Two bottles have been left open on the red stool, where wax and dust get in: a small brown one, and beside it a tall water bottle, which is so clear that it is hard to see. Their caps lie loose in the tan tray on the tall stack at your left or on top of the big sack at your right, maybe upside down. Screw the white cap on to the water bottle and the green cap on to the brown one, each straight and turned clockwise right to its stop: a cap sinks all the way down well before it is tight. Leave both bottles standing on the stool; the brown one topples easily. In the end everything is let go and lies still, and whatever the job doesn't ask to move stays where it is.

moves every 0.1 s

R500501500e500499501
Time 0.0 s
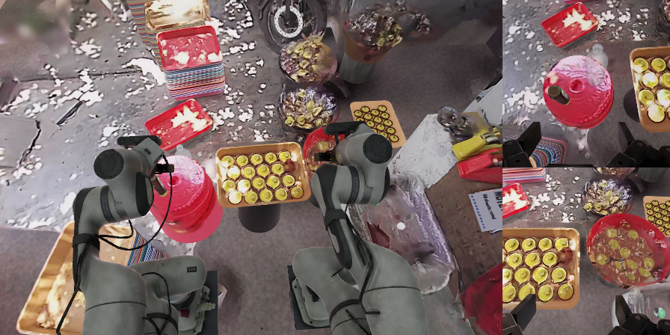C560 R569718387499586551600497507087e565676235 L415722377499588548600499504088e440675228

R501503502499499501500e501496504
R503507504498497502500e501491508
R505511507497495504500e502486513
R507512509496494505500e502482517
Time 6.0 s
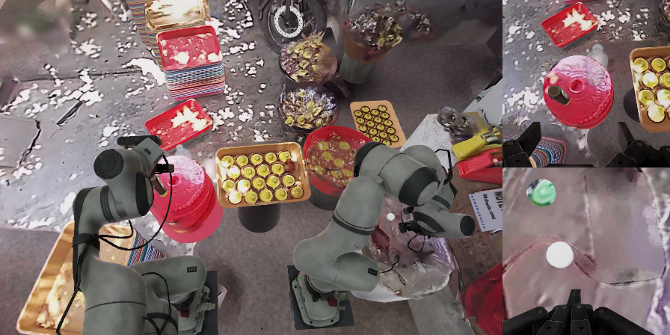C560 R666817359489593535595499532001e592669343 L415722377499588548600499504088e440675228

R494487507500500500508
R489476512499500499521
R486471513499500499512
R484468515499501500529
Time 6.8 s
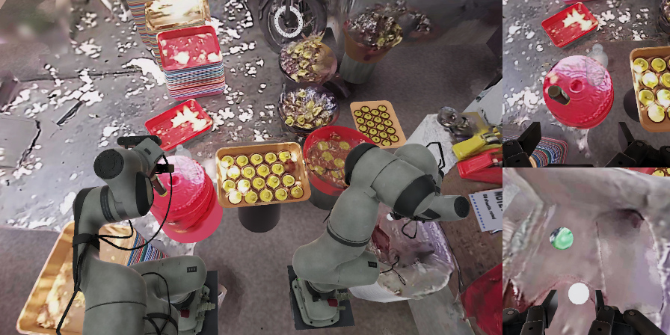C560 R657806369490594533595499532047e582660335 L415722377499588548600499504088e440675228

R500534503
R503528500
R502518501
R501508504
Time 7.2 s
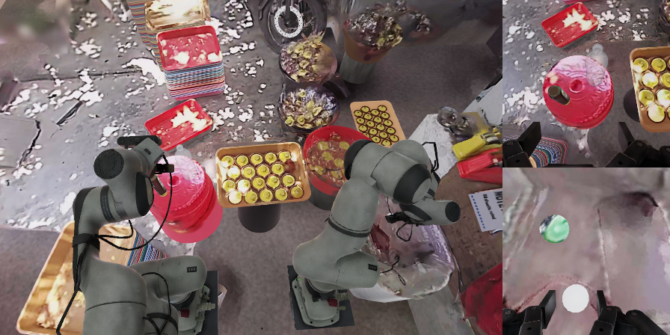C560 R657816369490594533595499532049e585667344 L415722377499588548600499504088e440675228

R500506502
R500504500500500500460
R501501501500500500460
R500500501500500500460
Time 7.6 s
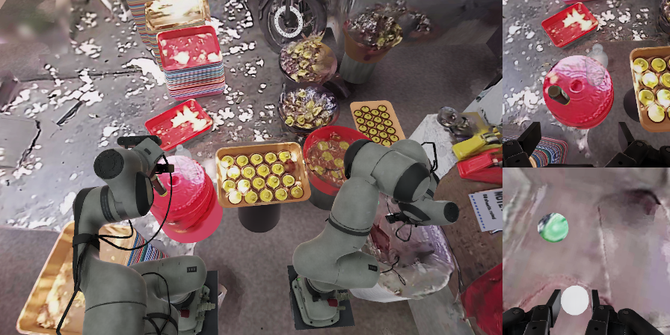C560 R658817369490594533595499532034e586668345 L415722377499588548600499504088e440675228

R500500501500500500462
R500500500500500500470
R500500500500500500470
R500487500500500500470 L499501503499498498500
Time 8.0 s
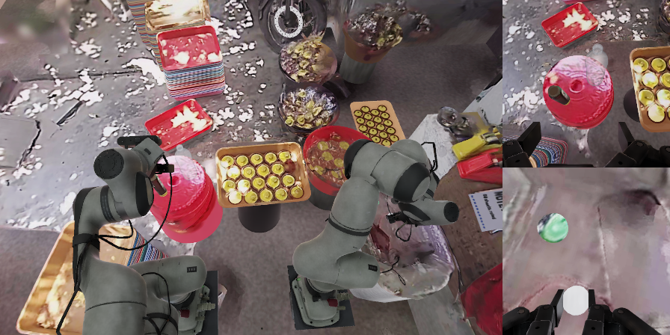C560 R658817369490594533595499532030e585666343 L415722377499588548600499504088e440674229

R500473500 L499501505498495496500
R498452501 L498502509497493494500
R497443499 L498502511497491493500
R490441505500499500490 L497503512497490492493
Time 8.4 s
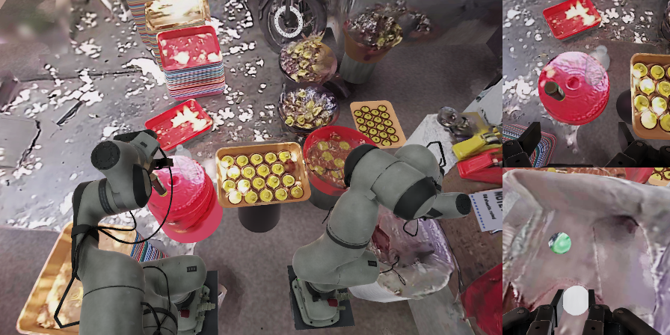C560 R658798370490594534595498532030e581657328 L415724380502590544598490516087e440669235

R484442512500497500490 L497503513497489492493
R470457526499494500490 L498503514496489491492
R462470535499492500490 L498502514496490491500
R457484541498492500490 L497502513496490492495
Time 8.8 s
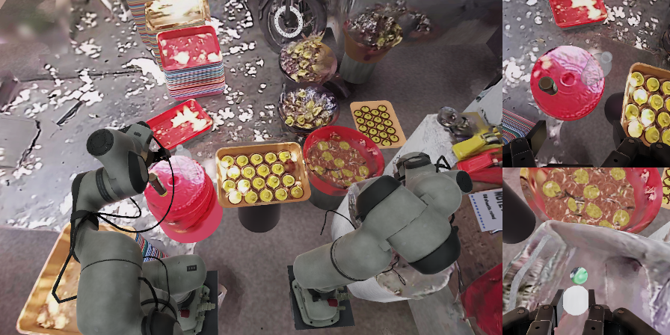C560 R645781382486593533591499541030e580650302 L413725386507591540592479532078e439662244

R457489544498492499490 L497502512496489492500
R455490542499491499490 L498503512496489492495
R454489539500491500490 L498503513495489492500
R452488536500492500490 L498503513495489492500
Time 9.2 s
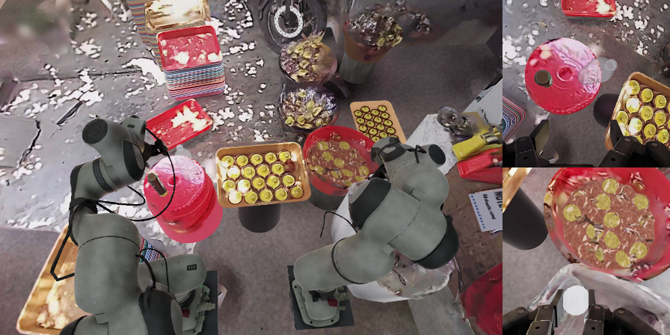C560 R626777400483594529585499553030e578650303 L412727391511593536582471549072e438657253

R450489535500492500490 L498502513495489492500
R448489534500492500490 L498502512495489492495
R448489532500492500490 L498502512495489493495
R447489529500492500490 L498502513495489493494
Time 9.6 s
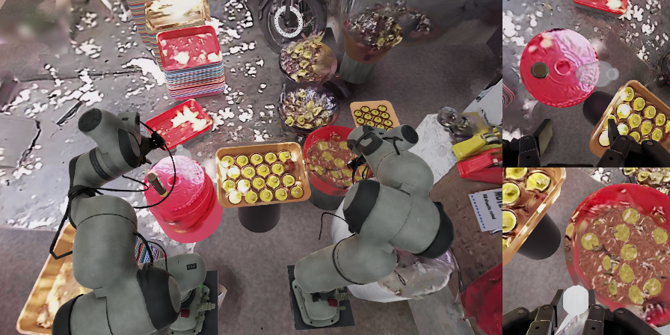C560 R604772414480594527578499563030e575649305 L411728396516593532569466564067e437653262

R445489528500492500490 L498503513495489493500
R445490525500493499490 L497503513494489493500
R445490524500493499490 L498502512494489493500
R444490522500492500490 L498502513494489493495
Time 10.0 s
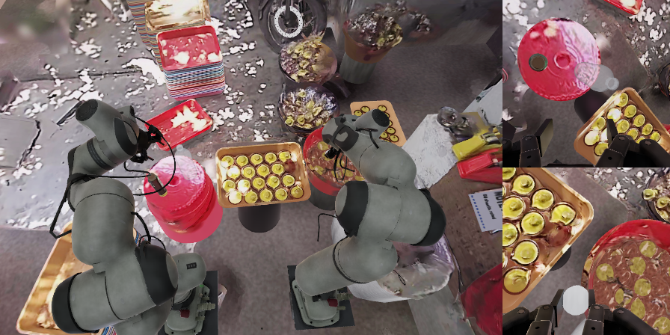C560 R583769423478594525571498571030e572649307 L410729401520594528556466576065e436650270

R443490521499492500490 L498502513494489493495
R442489518500493500490 L498502513494489493495
R441489516500493500490 L498502513494489493500
R441490512500493500490 L498502512494489494500
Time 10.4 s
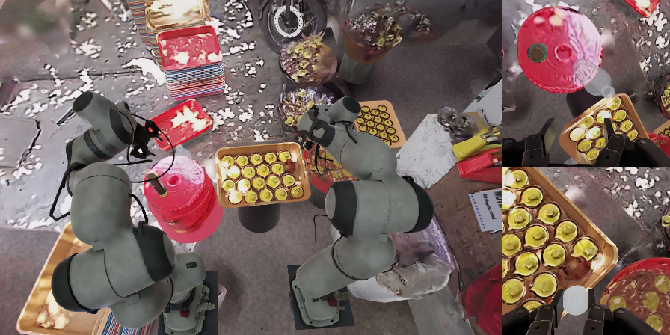C560 R555764431475594522561498579030e566649311 L409731407526594523536468588058e433648281

R441490512500493500490 L498503512494489494500
R439489511500493500490 L498502513494489494500
R439490509500493500490 L498502513493489494500
R439489506500493500490 L498502513493489494500
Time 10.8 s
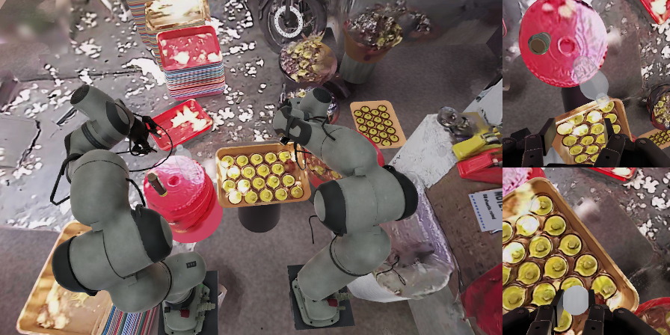C560 R529760435473594519552497586030e560650315 L408732412530593519518475595058e431648289

R439489504501494500490 L498502513493489494500
R439489500501494500490 L497502513493488494495
R440490499500493500490 L498502513493489495495
R440490497500493500490 L499502513493489495500
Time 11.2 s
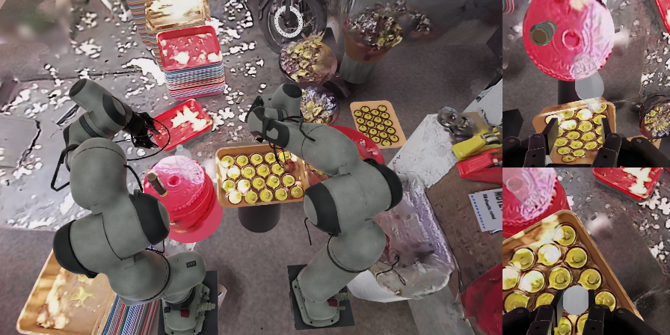C560 R503756435471594517543497590030e554651318 L407734417534593515500484599053e428649298

R440489496500493500490 L498502513492489495500
R440489492501493500490 L497502513492489494500
R440489491500494500490 L497501513493490495500
R441489489500494500490 L499501510494492496500
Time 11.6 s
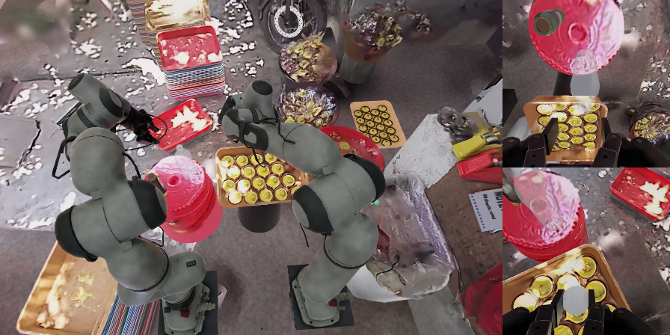C560 R477751431469594514533497594030e547653320 L405735422539592511483495598053e425650306

R441489487500493500490 L499501508495493496500
R442489485501493500490 L500500506497495497500
R442489484501494500490 L499501504498496498500
R443493487501495500490 L501499501
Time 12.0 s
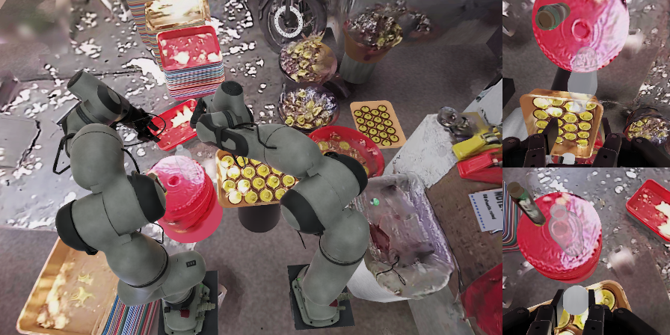C560 R452747424467594512524496597030e539655322 L405736424541591510476500597053e424651309

R443497489500495500490
R453506498500497500490
R462511505
R477510507
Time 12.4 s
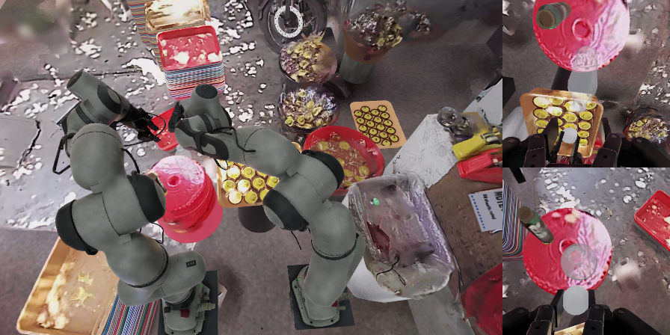C560 R434751423467594511520496598030e530660327 L405735424541591510476500597053e424651310

R482506504
R492500501
R497499501
hold
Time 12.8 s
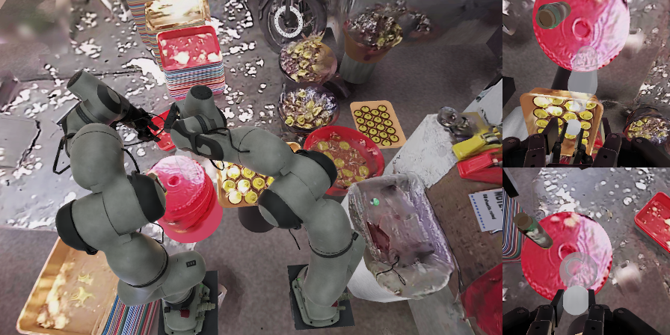C560 R431752424467594511520496598030e527662328 L405735424541591510476500597053e424651310

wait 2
R494497501
R488496501
R479496501
R474497502500499500490
